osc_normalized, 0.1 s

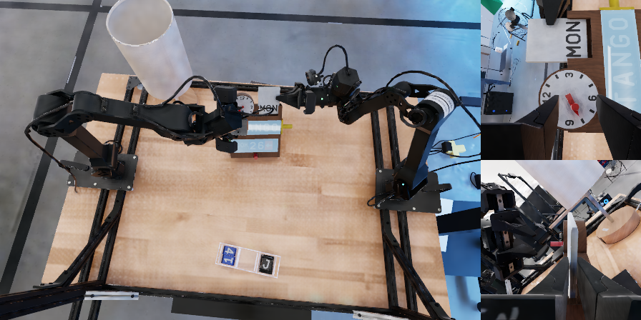R 231 -60 175, -9 100 0, 71 7 -70, 5. L 151 60 200, 65 -47 -60, -70 -6 -71, 31. Camera -241 29 905, 34 2 -94, 7 -100 0

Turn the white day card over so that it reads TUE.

[0.025, 0.002, 0.020, 0.000, 0.000, 0.000, 1.00, 0.000, 0.000, 0.000, 0.000, 0.000, 0.000, 0.21]
